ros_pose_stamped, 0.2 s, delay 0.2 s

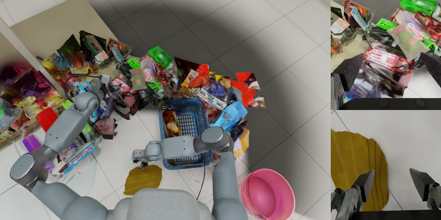R 309 150 106, -4 31 -95, 99 11 -1, 60. L 700 309 401, 74 -19 -64, -25 -97 0, 87. Camera 79 4 1519, 38 1 -92, 5 -100 1
right_pose: {position: {x: 0.3094, y: 0.1503, z: 0.1064}, orientation: {x: -0.659, y: -0.735, z: -0.105, w: 0.121}}
right_gripper: {position: 0.0604}
left_pose: {position: {x: 0.6996, y: 0.3094, z: 0.4009}, orientation: {x: 0.898, y: -0.117, z: 0.420, w: 0.052}}
left_gripper: {position: 0.0872}

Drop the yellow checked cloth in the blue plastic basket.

right_pose: {position: {x: 0.3082, y: 0.1532, z: 0.0923}, orientation: {x: -0.660, y: -0.734, z: -0.107, w: 0.119}}
right_gripper: {position: 0.0596}
left_pose: {position: {x: 0.6988, y: 0.3096, z: 0.4000}, orientation: {x: 0.899, y: -0.117, z: 0.418, w: 0.052}}
left_gripper: {position: 0.0878}
